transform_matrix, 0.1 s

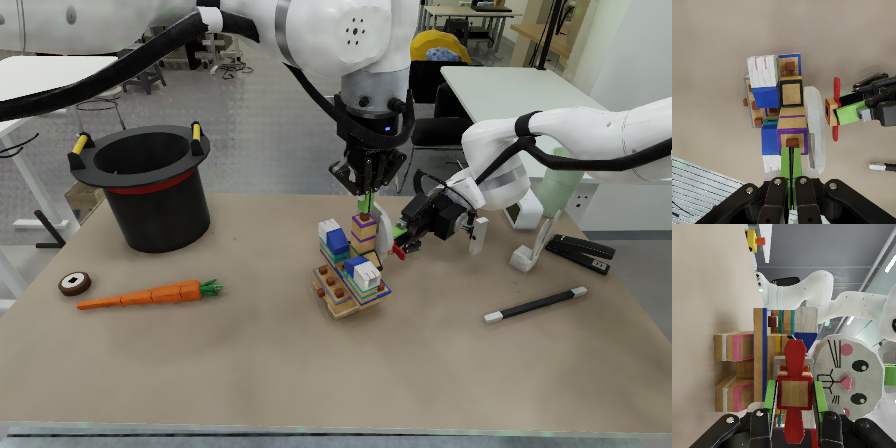R 473 -110 96, -68 73 0, 0 -1 100, 31. L 437 -50 209, 0 0 -100, 48 -88 0, 0. Camera -64 7 562, 78 -1 -62, -1 -100 1
right matrix: -0.733 -0.001 -0.680 0.473 -0.680 -0.006 0.733 -0.110 -0.005 1.000 0.004 0.096; gripper: 0.031
left matrix: 0.875 0.484 -0.003 0.437 0.484 -0.875 0.000 -0.050 -0.003 -0.001 -1.000 0.209; gripper: 0.000

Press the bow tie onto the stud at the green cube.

right matrix: -0.734 -0.001 -0.679 0.473 -0.679 -0.006 0.734 -0.109 -0.004 1.000 0.004 0.096; gripper: 0.000
left matrix: 0.875 0.484 -0.002 0.438 0.484 -0.875 0.000 -0.050 -0.002 -0.001 -1.000 0.200
